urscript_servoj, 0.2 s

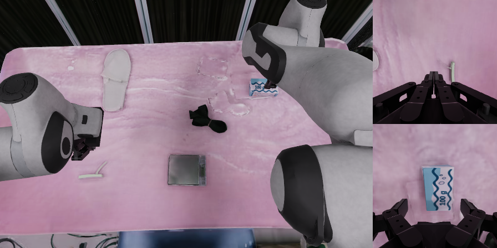R joints 8 42 -11 -89 12 131 39, 709 -254 92, 2 3 -100, -100 3 -2, 85. L joints 28 -10 -24 -152 -7 142 52, 413 284 163, -1 0 -100, -100 -5 1, 1. Camera 216 -15 858, 37 4 -93, 5 -100 -2
servoj([0.1482, 0.7256, -0.1988, -1.5537, 0.2148, 2.2796, 0.6772]) # right
rq_move(0) # right
servoj([0.4816, -0.1824, -0.4122, -2.6495, -0.1225, 2.4723, 0.9058]) # left
rq_move(251) # left

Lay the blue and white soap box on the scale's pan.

servoj([0.1524, 0.7355, -0.2140, -1.5159, 0.1836, 2.2287, 0.6887]) # right
rq_move(1) # right
servoj([0.4793, -0.1872, -0.4117, -2.6603, -0.1279, 2.4778, 0.9167]) # left
rq_move(253) # left
